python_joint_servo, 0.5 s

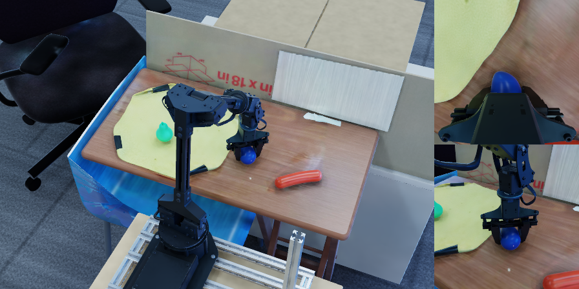R joints -8 10 31 1 52 -45, 274 -35 21, 1 1 -100, 61 -80 0, 38. Camera -611 -335 1040, 63 27 -73, 39 -92 0
arm.servo_j([-0.132, 0.168, 0.542, 0.010, 0.911, -0.790])
arm.gripper.move(0.038)

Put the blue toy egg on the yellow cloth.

arm.servo_j([0.031, 0.112, 0.438, 0.020, 1.083, -0.637])
arm.gripper.move(0.026)
